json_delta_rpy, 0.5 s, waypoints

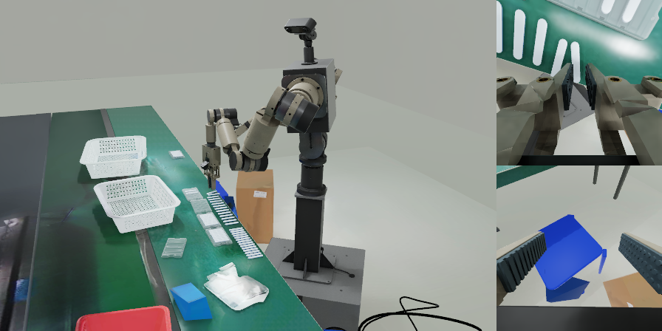R 581 -437 14, 76 -2 -65, -3 -100 -1, 76. L 423 228 33, 1 1 -100, 82 -58 0, 14. Base. Head 50 48. Camera -247 2048 832, 25 -91 -34, -96 -27 0

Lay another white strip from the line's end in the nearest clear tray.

{"right": {"position": {"x": 0.1, "y": 0.1, "z": 0.0}}, "left": {"position": {"x": -8.2, "y": -6.3, "z": -5.2}, "rotation": {"roll": -0.5, "pitch": 0.2, "yaw": 1.6}, "grip": 0.20}, "base": {"forward": -0.2, "left": -0.1, "turn_left": 0.0}, "head": {"pan": -0.1, "tilt": -0.1}}
